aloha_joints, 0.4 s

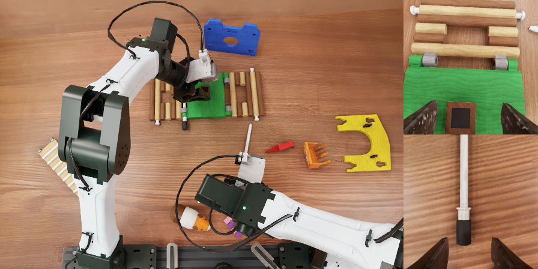R joints 63 85 41 -42 24 74, 168 -67 46, 40 -8 -91, -22 -97 -1, 36. L joints -15 131 98 -44 42 70, 435 22 63, 1 -67 -74, -100 -2 0, 56. Camera 50 10 786, 33 3 -94, -1 -100 -4
[-0.259, 2.293, 1.711, -0.767, 0.728, 1.215, 0.61, 1.103, 1.476, 0.722, -0.728, 0.411, 1.298, 0.40]

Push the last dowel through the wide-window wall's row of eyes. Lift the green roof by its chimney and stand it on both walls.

[-0.257, 2.330, 1.709, -0.728, 0.725, 1.215, 0.62, 1.093, 1.543, 0.706, -0.652, 0.408, 1.288, 0.40]
